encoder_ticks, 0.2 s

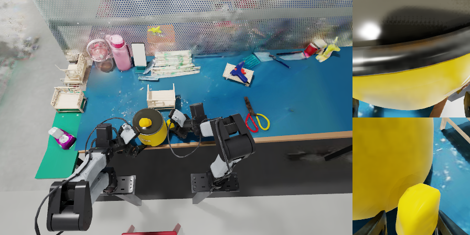R joints 15 93 27 13 -40 -37, 271 -43 28, 28 75 -61, 93 -38 -4, 47. L joints -1 54 7 -3 42 37, 203 113 49, 47 -68 -56, -82 -57 2, 98. Camera -161 -34 940, 47 -3 -88, -3 -100 2
2223,3105,2355,2198,1591,1625,47,2034,2661,2133,2009,2529,2470,98

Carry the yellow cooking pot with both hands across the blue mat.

2219,3099,2368,2192,1594,1626,47,2014,2649,2187,1915,2479,2470,98
